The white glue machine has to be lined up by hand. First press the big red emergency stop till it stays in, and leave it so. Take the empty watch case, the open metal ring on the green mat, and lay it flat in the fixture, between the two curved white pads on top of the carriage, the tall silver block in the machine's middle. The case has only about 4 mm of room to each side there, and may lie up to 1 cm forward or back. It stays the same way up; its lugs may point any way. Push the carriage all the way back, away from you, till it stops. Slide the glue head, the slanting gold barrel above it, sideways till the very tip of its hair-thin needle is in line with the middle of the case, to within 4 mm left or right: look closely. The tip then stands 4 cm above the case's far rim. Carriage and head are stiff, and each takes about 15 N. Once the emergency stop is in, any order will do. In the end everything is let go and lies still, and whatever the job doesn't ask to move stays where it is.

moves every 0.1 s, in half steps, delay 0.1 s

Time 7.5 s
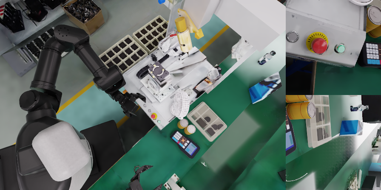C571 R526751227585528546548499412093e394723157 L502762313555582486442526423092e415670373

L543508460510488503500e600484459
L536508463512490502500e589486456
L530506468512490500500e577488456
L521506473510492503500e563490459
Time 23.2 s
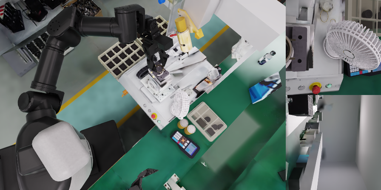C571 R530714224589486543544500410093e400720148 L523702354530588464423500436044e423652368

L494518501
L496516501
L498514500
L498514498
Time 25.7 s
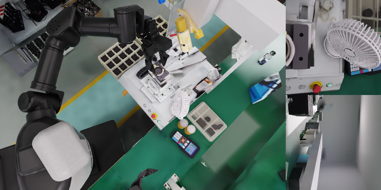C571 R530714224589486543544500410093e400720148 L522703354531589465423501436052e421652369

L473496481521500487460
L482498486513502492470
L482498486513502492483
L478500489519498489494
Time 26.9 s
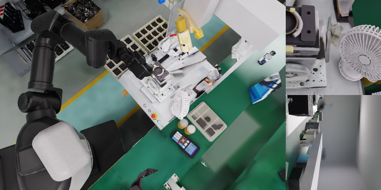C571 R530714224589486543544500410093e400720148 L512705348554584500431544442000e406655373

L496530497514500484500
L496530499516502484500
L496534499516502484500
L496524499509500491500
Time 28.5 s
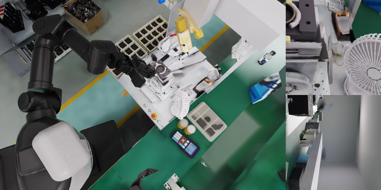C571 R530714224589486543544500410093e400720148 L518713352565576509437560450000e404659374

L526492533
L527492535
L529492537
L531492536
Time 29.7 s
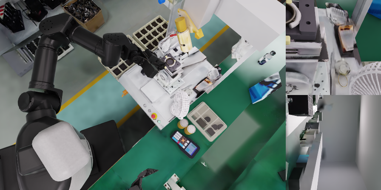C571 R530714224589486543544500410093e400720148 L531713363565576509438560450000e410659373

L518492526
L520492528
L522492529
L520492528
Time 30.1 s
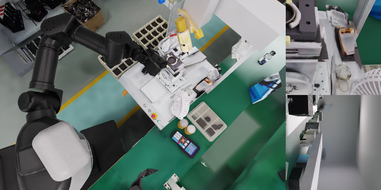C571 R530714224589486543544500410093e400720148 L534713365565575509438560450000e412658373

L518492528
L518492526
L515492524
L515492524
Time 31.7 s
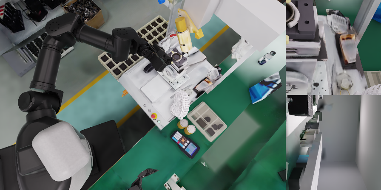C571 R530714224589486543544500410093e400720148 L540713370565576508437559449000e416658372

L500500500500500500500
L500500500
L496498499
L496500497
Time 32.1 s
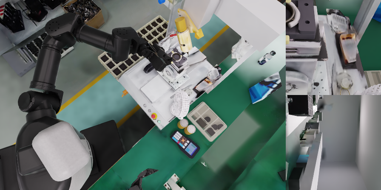C571 R530714224589486543544500410093e400720148 L540713370564576508437559449000e416658372

L497500496
hold
hold
L492494497508502497540
L485488492513504494540
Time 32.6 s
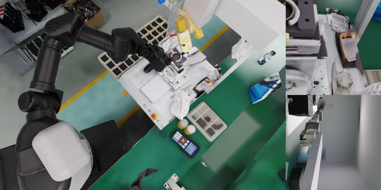C571 R530714224589486543544500410093e400720148 L539713369565576509437560450003e415658372

L480490488514504496540
L483492490512504498540
L489496493508504499534
L488492498518510498523
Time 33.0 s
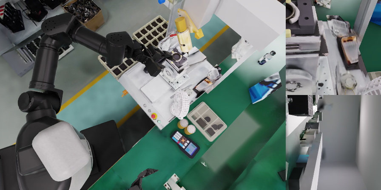C571 R530714224589486543544500410093e400720148 L536711368567573513437565457048e412658373

L482486500528516498511
L479486495530518500500
L479486497532518500500
L479486495532518500500
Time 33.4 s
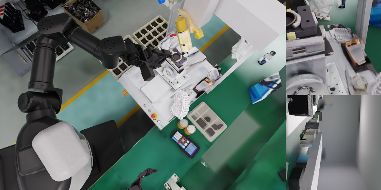C571 R530714224589486543544500410093e400720148 L533707368570568521435573479071e408657373

L479486497530518500500
L485496496516510502500
L492504499
hold
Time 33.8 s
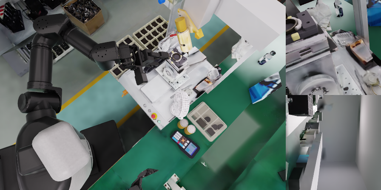C571 R530714224589486543544500410093e400720148 L531704368573564525434575497071e404657374

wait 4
L506492499504504497500e498498500
L520464501513512494500e496488499
L533430508525520491500e495474495
L538404513537524489500e491464491
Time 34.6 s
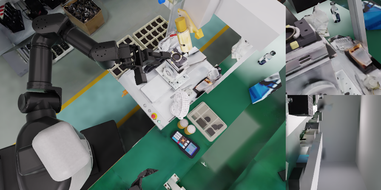C571 R530714224589486543544500410093e400720148 L532701367575562524435576503071e403656374

L533396520545526490500e487458490
L522400527550526496500e482454488
L507410539550522499500e478456487
L496426545547516502500e476460487
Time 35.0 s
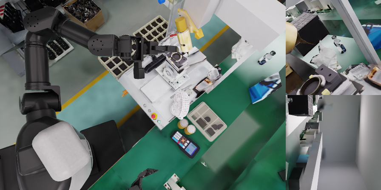C571 R530714224589486543544500410093e400720148 L539679370584548526445571545071e400647372

L490446544537508505500e480470488
L490468532523504503500e487482494
L496486515508502501500e494492497
L499500504
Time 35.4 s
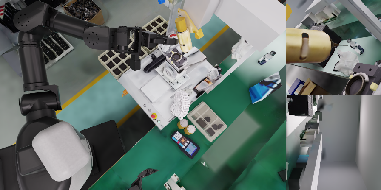C571 R530714224589486543544500410093e400720148 L538670377584544531447557563071e397641370

hold
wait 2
L512504500
L522508501
L527510503
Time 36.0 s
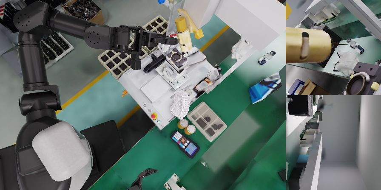C571 R530714224589486543544500410093e400720148 L539670378584544531447557563071e398641369

L529510502
L529510502
L529510502
L527510507
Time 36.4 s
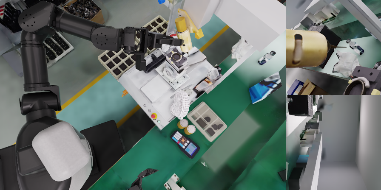C571 R530714224589486543544500410093e400720148 L545672378584544531447557563071e403638368

L525512509
L525514509
L525514509
L525512509
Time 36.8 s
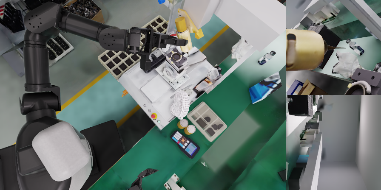C571 R530714224589486543544500410093e400720148 L550675380584544531447557563071e409638367

L525512509
L527512509
L516512512
L504510518
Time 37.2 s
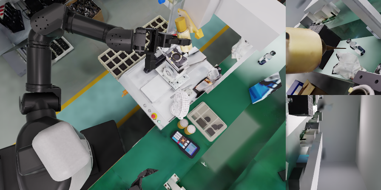C571 R530714224589486543544500410093e400720148 L554677382584544531447557563071e413637366

L496504519
L490504517
L488502516
L486502518
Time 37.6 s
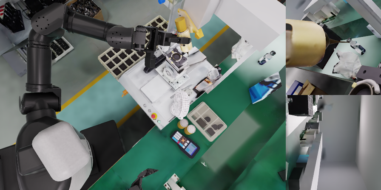C571 R530714224589486543544500410093e400720148 L554678384585544530448557563071e413638366

L485504522
L481508527
L478510533
L477514537500494502500
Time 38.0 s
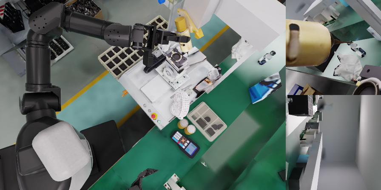C571 R530714224589486543544500410093e400720148 L552676385586542529450557565073e410639367

L475516542498494502500
L475516542499494504500
L475516542499492504500
L477516541498492502500
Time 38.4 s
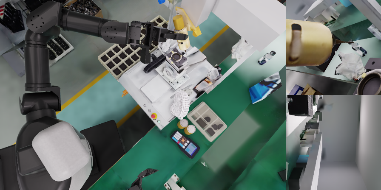C571 R530714224589486543544500410093e400720148 L550676388586542529450557565073e407640368

L477516539498494502500
L479516539499494504500
L481516537499494504500
L482516535500492502500
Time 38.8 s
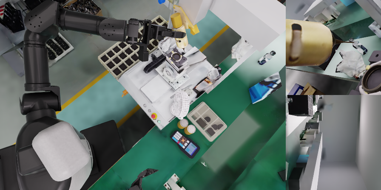C571 R530714224589486543544500410093e400720148 L548676390586543528450558565073e405641369

L482516535500492502500
L482518535498494502500
L482518533499494504500
L484518532499492504500
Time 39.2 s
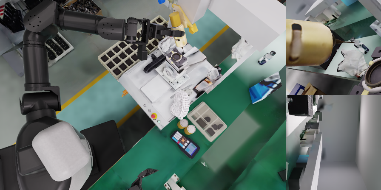C571 R530714224589486543544500410093e400720148 L546676392586542529450558565073e404641369

L484516532499492504500
L482518535499494504500
L481518537498494502500
L482518535500492502500
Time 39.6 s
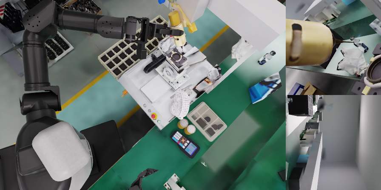C571 R530714224589486543544500410093e400720148 L545676393586543528450558565073e403642369

L482518535501492504500
L482518535499492504500
L480518535499494504500
L482518535499494504500
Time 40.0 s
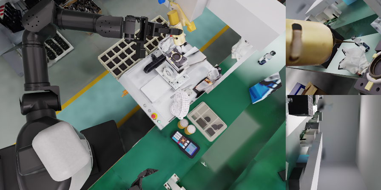C571 R530714224589486543544500410093e400720148 L544676394586542529450557565074e402642370

L486518530498492502500
L489518528498492502500
L489518526498494502500
L489518528499494504500
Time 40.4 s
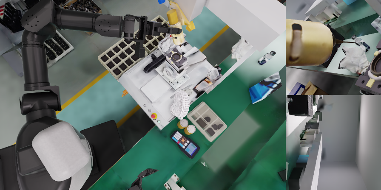C571 R530714224589486543544500410093e400720148 L544676395586542529450558565074e401643370

L489518528501494504500
L489516526501492504500
L489518526499492504500
L489518526498492502500
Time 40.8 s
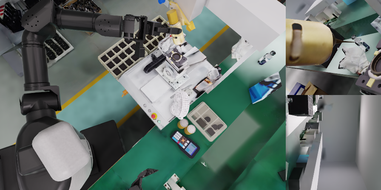C571 R530714224589486543544500410093e400720148 L544676395586542529450558565074e401643370

L489516526500494502500
L489518526501494504500
L489518526499494504500
L489518526499494504500
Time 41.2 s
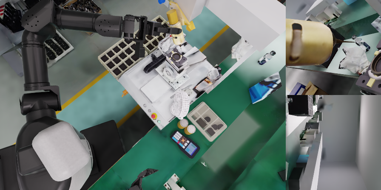C571 R530714224589486543544500410093e400720148 L544676395586542529450558565074e401643370

L489518526499492504500
L489518526499492504500
L489516526501494504500
L489516526500494502500
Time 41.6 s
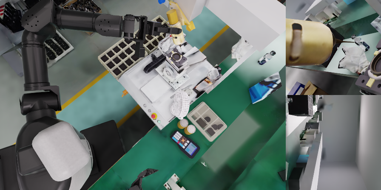C571 R530714224589486543544500410093e400720148 L543676395586542529450558565074e401643370

L489518526498494502500
L489518526498494502500
L489518526499492504500
L489518526501492504500
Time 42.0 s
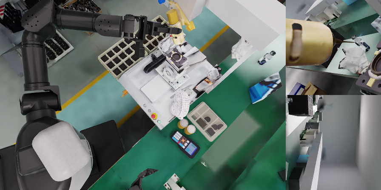C571 R530714224589486543544500410093e400720148 L543676395586542529450558565074e401643370

L487516528501494504500
L486516530499494504500
L487518528498494502500
L489518528498492502500
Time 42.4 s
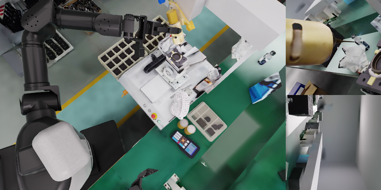C571 R530714224589486543544500410093e400720148 L543676396586543529450557565074e401643370

L489518526498492502500
L489518526501494504500
L489518526501494504500
L489518526499494504500
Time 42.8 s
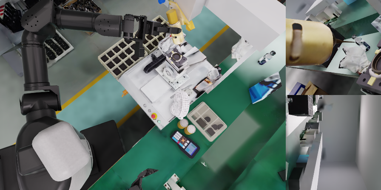C571 R530714224589486543544500410093e400720148 L543676396586542529450558565074e401643370

L489518526499494504500
L489518526500492502500
L489518526500492502500
L489518526499494504500
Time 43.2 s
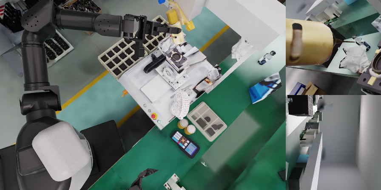C571 R530714224589486543544500410093e400720148 L543676396586542529450558565074e401643370

L489518526499494504500
L489518526499494504500
L489518526499494504500
L489518526499492504500
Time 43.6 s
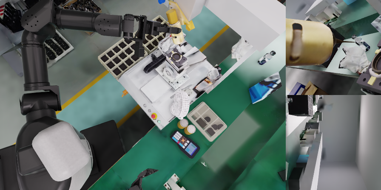C571 R530714224589486543544500410093e400720148 L543676396586542529450558565074e401643370

L489518526500492502500
L489518526501494504500
L489518526499494504500
L489518526499494504500
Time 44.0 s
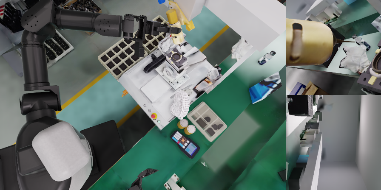C571 R530714224589486543544500410093e400720148 L543676396586542529450558565074e401643370

L489518526498494502500
L489518526498492502500
L491518525501492504500
L491518523501494504500
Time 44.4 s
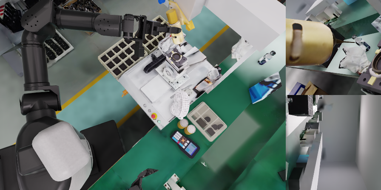C571 R530714224589486543544500410093e400720148 L543676396586542529450558565075e401643370

L491518523499494504500
L491518523499494504500
L491518523500494502500
L489518524500494502500
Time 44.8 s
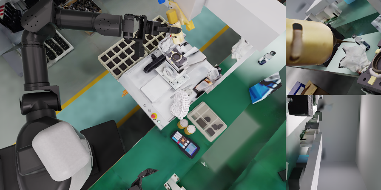C571 R530714224589486543544500410093e400720148 L543676396586542529450558565075e401643370

L489518524499494504500
L491518523499494504500
L491518523499494504500
L491518523499494504500
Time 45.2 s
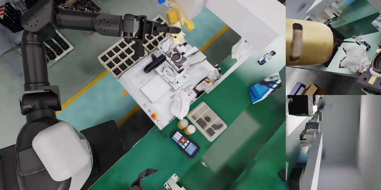C571 R530714224589486543544500410093e400720148 L543676396586542529450558565075e401643370

L491518523501494504500
L491518523500494502500
L491518523500494502500
L491518523499494504500
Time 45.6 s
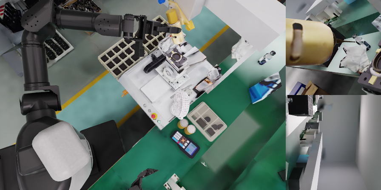C571 R530714224589486543544500410093e400720148 L543676396586542529450557565075e401643370

L491518523499494504500
L491518523499494504500
L491518523500494502500
L491518523500494502500
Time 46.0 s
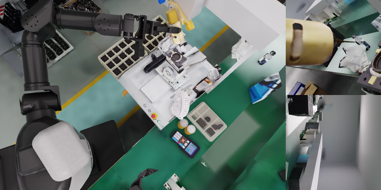C571 R530714224589486543544500410093e400720148 L543676396586542529450558565075e401643370

L491518521499494504500
L489518522499494504500
L489518524499494504500
L491518523501494504500
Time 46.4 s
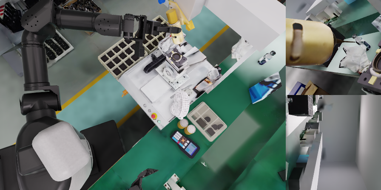C571 R530714224589486543544500410093e400720148 L543676396586542529450558565075e400643370

L480510517499494504500e486508504
L454490500499492504500e461516507
L426468473497492504500e433530511
L500500500500500500500
L500500500500500500500
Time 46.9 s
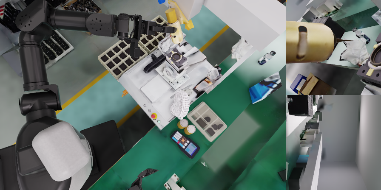C571 R530714224589486543544500410093e400720148 L538672394585543531448557563073e395645371

L480518505503494510500
L485498494
L498504500
hold
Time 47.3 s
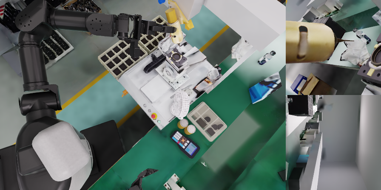C571 R530714224589486543544500410093e400720148 L536673395584545532446556563072e395644371

hold
L505506489
L512512480498500498500
L513512478
L517510490
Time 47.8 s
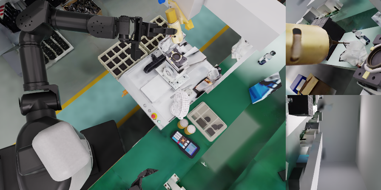C571 R530714224589486543544500410093e400720148 L538675393584545532446557562072e396644371

L522508499
L521508505
L519508504
L515504504
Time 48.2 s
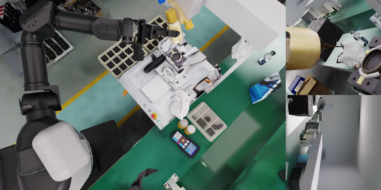C571 R530714224589486543544500410093e400720148 L541677392584545531446557562072e400643370

L512502500
L514500496
L513500494
L511498494
